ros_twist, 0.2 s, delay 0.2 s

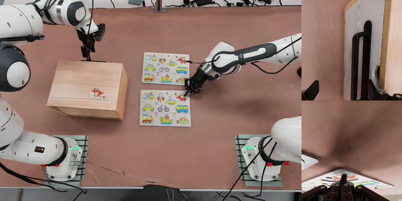R 323 -153 17, -54 54 -64, -71 -70 1, 0. L 499 387 165, -39 5 -92, -92 4 39, 89. Camera -52 39 1041, 31 2 -95, 0 -100 -2

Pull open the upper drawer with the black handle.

right_twist: {linear: {x: 0.000, y: 0.000, z: 0.000}, angular: {x: 0.00, y: 0.00, z: 0.00}}
right_gripper: {position: 0.000}
left_twist: {linear: {x: 0.000, y: 0.000, z: 0.000}, angular: {x: -0.02, y: -0.01, z: 0.00}}
left_gripper: {position: 0.088}
